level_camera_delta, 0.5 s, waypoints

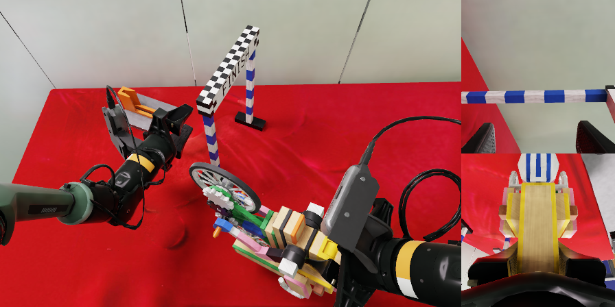R 106 454 116, -46 83 32, -51 5 -86, 31. L -110 515 396, 51 15 85, 14 -99 9, 51. Camera 693, -3 85 52, 100 4 0

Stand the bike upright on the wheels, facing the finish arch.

R506493500473530507469 L500495499502500499501
